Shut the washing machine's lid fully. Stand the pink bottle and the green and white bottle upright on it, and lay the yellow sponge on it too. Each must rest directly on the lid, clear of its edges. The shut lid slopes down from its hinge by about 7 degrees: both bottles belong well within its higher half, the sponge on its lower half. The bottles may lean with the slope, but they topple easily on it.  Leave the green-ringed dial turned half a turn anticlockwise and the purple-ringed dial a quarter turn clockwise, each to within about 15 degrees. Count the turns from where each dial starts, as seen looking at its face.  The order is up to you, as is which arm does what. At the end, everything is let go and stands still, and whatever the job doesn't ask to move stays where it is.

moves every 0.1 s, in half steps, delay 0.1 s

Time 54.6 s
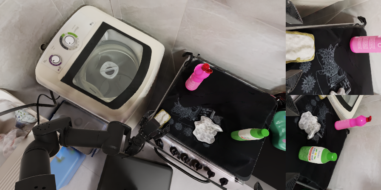C574 R613665224493557582600499509108e570674128 L526723284558559557571499429095e406674251

L500502500500500502460
L500500500500500500460
L499500502500500500469
L498500500500500500482
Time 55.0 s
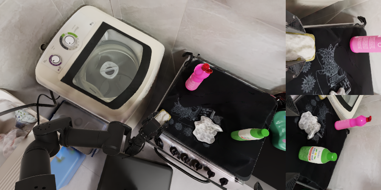C574 R613665224493557582600499509108e570674128 L527723284558559557571499429057e406674251

L499500502500500502486
L498500500500500502486
L498500500500500500486
hold
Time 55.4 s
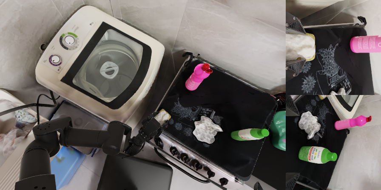C574 R613665224493557582600499509108e570674128 L526723284557559557571500429055e406674251

hold
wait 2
L499478504e499494504
L492430510e494482516
L487388515e489470523
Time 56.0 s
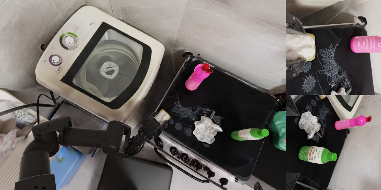C574 R613665224493557582600499509108e570674128 L526721284557560556571500429055e405673252

L491394515e491472523
L498444509e497486511
L499482504
hold
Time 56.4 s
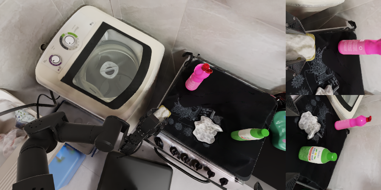C574 R613665224493557582600499509108e570674128 L524706285557559557571500429055e404670255

hold
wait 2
L490506533502492500490e497502497
L450528615504472501490e487510482
L384558706507448502490e475516465
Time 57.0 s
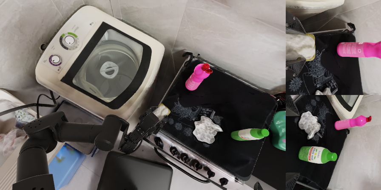C574 R613665224493557582600499509108e570674128 L522707291555558560574500432055e403670254

L307584752508432508490e464518455
L361560654504456507490e476512471
L340562628502460510490e478510468
L309564629504458509490e475510465
